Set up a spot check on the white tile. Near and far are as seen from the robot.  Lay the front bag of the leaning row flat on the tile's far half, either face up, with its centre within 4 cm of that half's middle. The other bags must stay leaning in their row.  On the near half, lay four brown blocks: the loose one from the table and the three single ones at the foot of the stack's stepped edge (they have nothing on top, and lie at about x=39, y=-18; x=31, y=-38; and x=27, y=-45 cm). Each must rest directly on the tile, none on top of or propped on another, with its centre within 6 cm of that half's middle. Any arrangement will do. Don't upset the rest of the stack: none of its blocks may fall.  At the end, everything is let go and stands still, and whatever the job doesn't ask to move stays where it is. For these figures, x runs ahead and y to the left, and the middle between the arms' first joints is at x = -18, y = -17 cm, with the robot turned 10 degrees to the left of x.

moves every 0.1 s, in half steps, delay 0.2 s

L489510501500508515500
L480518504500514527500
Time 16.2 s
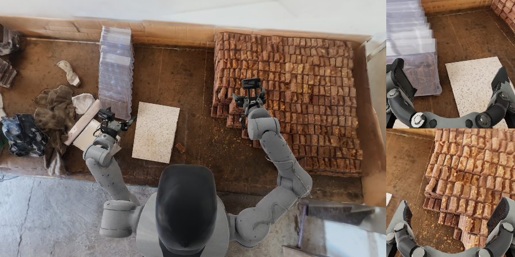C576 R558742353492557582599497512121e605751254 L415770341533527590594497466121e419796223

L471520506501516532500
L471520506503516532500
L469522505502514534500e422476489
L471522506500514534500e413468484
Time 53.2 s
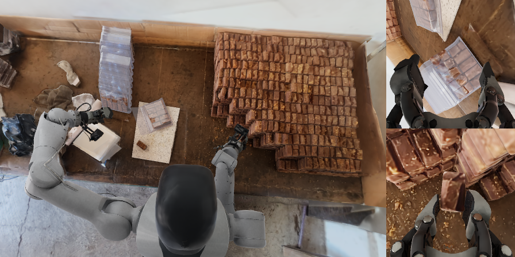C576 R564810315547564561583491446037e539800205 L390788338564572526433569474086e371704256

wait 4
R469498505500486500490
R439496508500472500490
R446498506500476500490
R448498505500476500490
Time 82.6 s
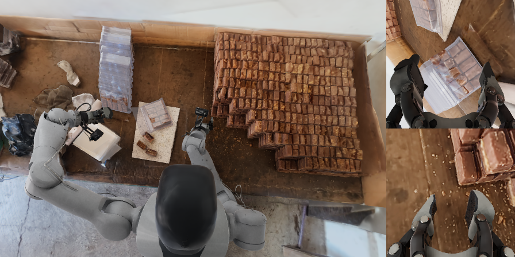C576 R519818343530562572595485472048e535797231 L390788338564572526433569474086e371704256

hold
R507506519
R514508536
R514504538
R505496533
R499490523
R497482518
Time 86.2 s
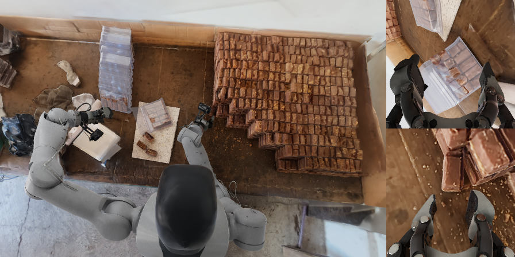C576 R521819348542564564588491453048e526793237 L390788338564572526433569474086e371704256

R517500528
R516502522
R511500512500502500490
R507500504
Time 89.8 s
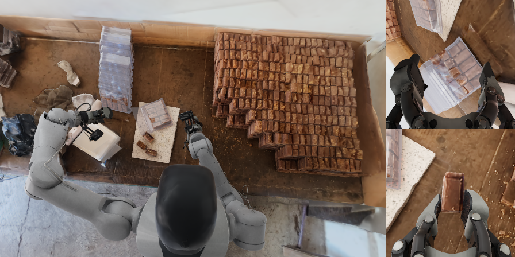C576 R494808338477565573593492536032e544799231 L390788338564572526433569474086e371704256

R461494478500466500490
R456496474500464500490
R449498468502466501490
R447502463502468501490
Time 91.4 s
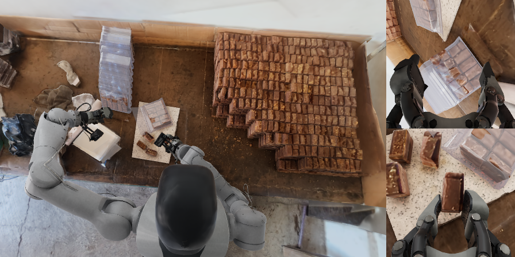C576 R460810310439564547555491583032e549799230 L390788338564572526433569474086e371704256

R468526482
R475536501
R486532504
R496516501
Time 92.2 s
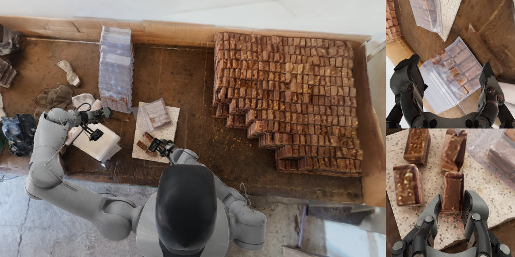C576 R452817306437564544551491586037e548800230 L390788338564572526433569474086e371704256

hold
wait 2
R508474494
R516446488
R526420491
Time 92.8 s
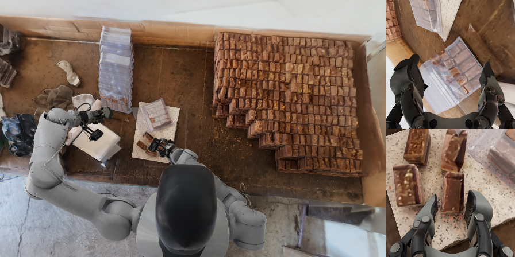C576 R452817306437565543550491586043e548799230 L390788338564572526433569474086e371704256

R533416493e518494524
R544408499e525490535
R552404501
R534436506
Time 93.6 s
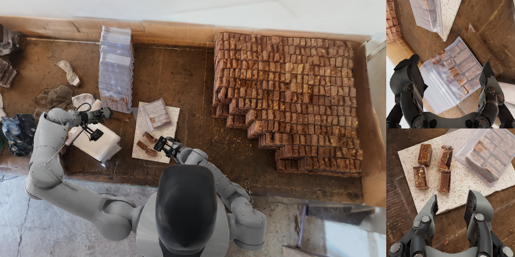C576 R462793303437564544550491586043e551798236 L390788338564572526433569474086e371704256

hold
hold
hold
hold
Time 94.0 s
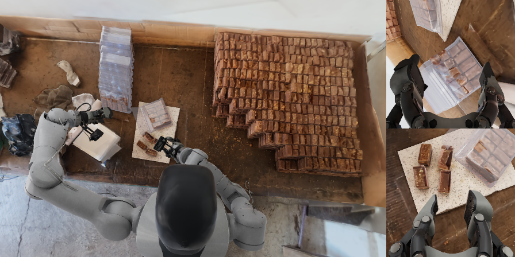C576 R462793303437564544550491586043e551798236 L390788338564572526433569474086e371704256

hold
hold
hold
hold
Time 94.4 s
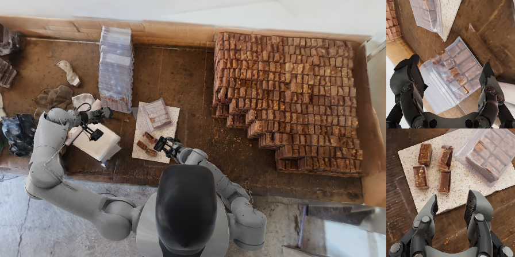C576 R462793303437564544550491586043e551798236 L390788338564572526433569474086e371704256

hold
hold
hold
hold
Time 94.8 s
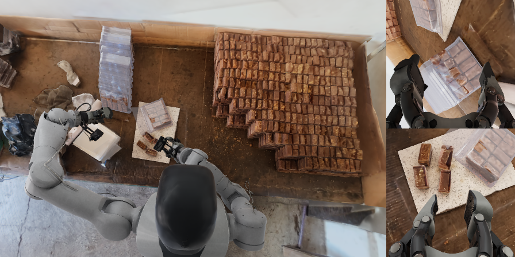C576 R462793303437564544550491586043e551798236 L390788338564572526433569474086e371704256

done
